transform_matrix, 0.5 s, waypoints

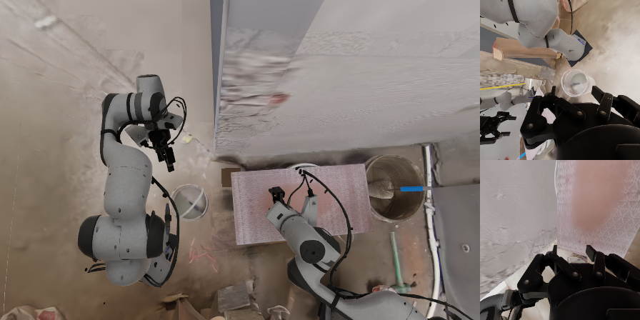R 336 89 482, 38 24 -89, -82 -36 -45, 75. L 332 501 427, -68 -37 -63, 34 60 -72, 89. Camera 213 334 1624, 19 -7 -98, 31 -94 13
right matrix: 0.434 -0.816 0.382 0.336 -0.899 -0.364 0.243 0.089 -0.059 -0.449 -0.892 0.482; gripper: 0.075
left matrix: -0.649 0.339 -0.681 0.332 0.705 0.603 -0.372 0.501 0.285 -0.722 -0.631 0.427; gripper: 0.089

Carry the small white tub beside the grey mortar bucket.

right matrix: 0.760 -0.543 0.357 0.238 -0.649 -0.606 0.460 0.215 -0.034 -0.582 -0.813 0.438; gripper: 0.065
left matrix: -0.644 0.342 -0.684 0.331 0.710 0.599 -0.369 0.504 0.283 -0.724 -0.629 0.428
